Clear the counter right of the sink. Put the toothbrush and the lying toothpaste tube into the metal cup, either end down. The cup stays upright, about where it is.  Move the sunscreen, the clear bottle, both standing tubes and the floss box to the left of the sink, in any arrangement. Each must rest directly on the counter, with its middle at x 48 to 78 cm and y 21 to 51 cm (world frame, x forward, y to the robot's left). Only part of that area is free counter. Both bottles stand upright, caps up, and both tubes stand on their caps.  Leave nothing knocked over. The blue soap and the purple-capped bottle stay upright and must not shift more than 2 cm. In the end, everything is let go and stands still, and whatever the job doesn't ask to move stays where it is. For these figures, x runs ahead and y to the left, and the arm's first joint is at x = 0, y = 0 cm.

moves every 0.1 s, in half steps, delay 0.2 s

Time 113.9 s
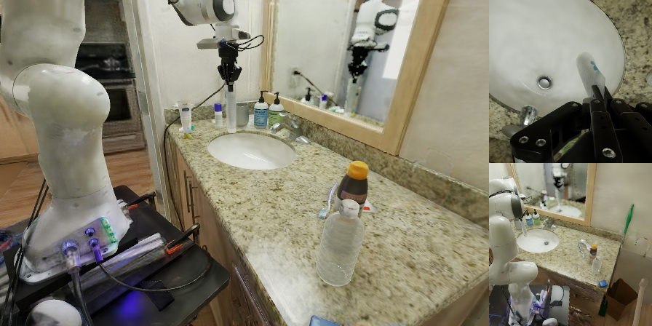C527 R481544508503600499434503575006e429451401

R343504607500468507495e485536565
R396502576499478505495e490528550
R452502545499488503495
R495500524
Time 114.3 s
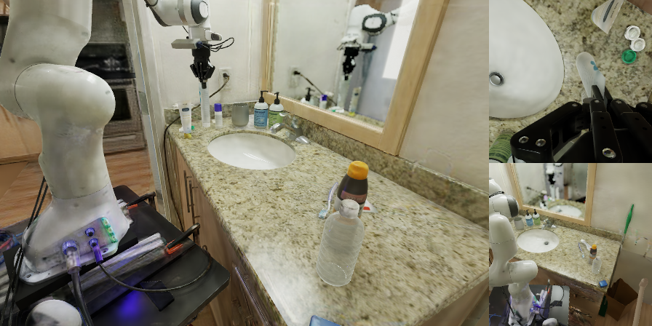C527 R452545526500600500421500561006e426454410

R513500513
R511498510
R508498509
R505500509
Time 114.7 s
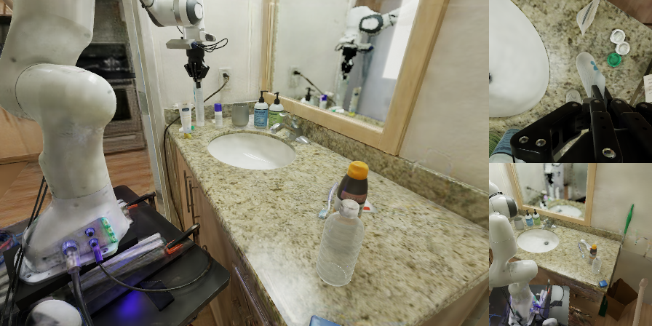C527 R448545529500600501420500560006e426456412

R502500508
R500502504
hold
R496500500
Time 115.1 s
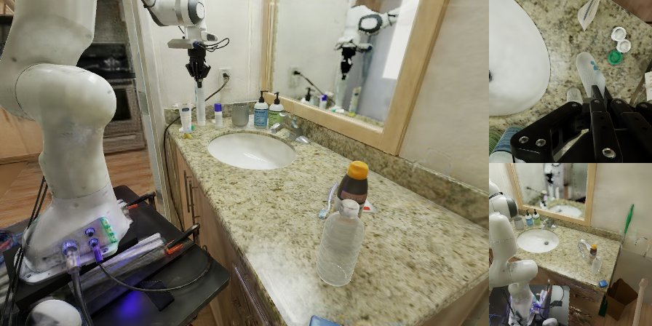C527 R449545530500600500419500559006e426457413

R496498498
hold
hold
hold
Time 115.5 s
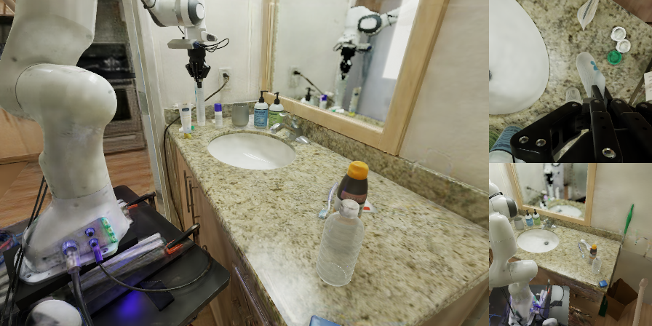C527 R449545530500600500419500558006e426457414

hold
hold
hold
hold
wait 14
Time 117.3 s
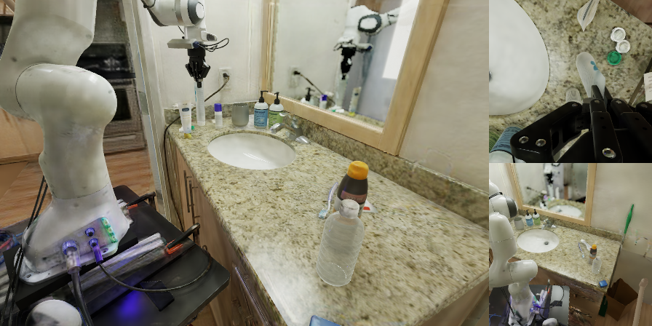C527 R449545530500600500419500559006e426457414

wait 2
R475512496
R446522490
R428528489
R438536493
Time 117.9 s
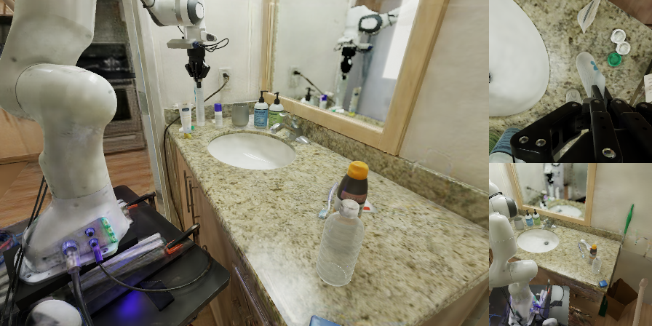C527 R448545529499600499419500558006e425456413

R459540497
R481536500505504497495
R495532503505504497495
R498520504503504498495
